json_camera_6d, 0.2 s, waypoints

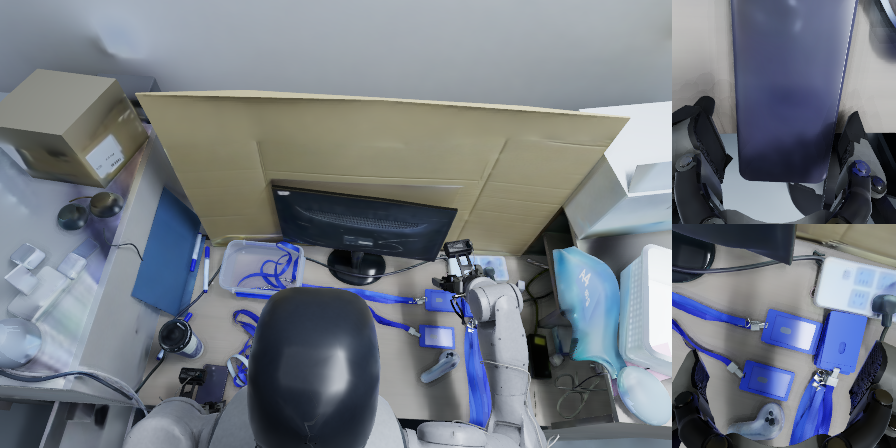R 334 148 1202, -11 -12 99, 98 -17 9, 121. L -373 515 1227, 2 8 100, 100 5 -2, 91. Camera 1338, 1 -47 -88
{"right": {"position": [0.334, 0.148, 1.202], "rotation": [-0.157, -0.978, -0.140, 0.981, -0.170, 0.092], "gripper": 0.121}, "left": {"position": [-0.373, 0.515, 1.227], "rotation": [0.048, -0.996, 0.078, 0.999, 0.046, -0.020], "gripper": 0.091}}

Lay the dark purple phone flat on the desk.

{"right": {"position": [0.334, 0.148, 1.202], "rotation": [-0.157, -0.978, -0.140, 0.981, -0.170, 0.092], "gripper": 0.121}, "left": {"position": [-0.372, 0.510, 1.229], "rotation": [0.063, -0.994, 0.087, 0.998, 0.060, -0.027], "gripper": 0.097}}
